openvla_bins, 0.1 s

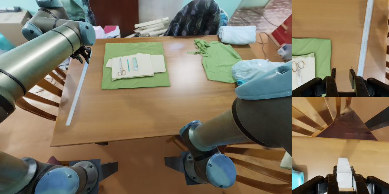R 585 101 725, -3 44 90, -99 11 -9, 26. L -364 -214 714, -4 44 90, -100 6 -7, 31. Camera 757, 3 -44 -90

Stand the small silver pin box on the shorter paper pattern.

127 124 121 128 128 128 0 128 128 128 128 128 128 89
